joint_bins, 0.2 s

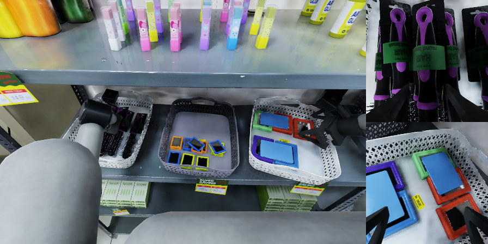R joints 37 58 53 -139 24 36 -54, 457 -338 129, 64 38 -67, 68 -69 26, 86. L joints 6 25 9 -130 -15 80 -33, 532 330 53, 58 8 -81, -12 -98 -18, 41. Torso joints 709. Base. Camera 64 62 547, 70 0 -72, 0 -100 0

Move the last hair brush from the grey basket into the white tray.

128 128 128 128 128 128 128 248 128 128 128 128 127 128 129 126 128 128 128 128
